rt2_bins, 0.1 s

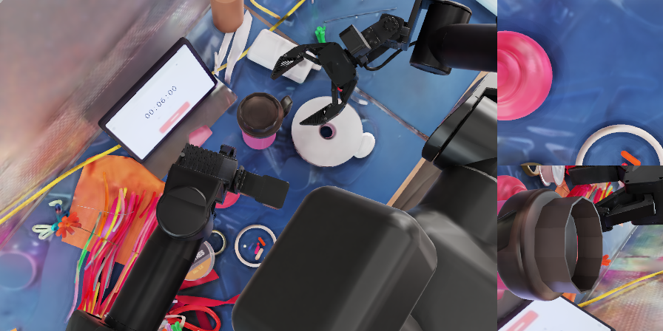R 287 -259 131, 34 88 -34, 93 -36 1, 103. L 282 -60 86, -1 1 -100, -34 94 1, 97. Camera 146 16 1214, 10 -13 -99, -78 -62 0

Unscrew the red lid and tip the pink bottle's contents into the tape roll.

0 126 123 139 129 128 128 0 127 139 141 128 128 128 15
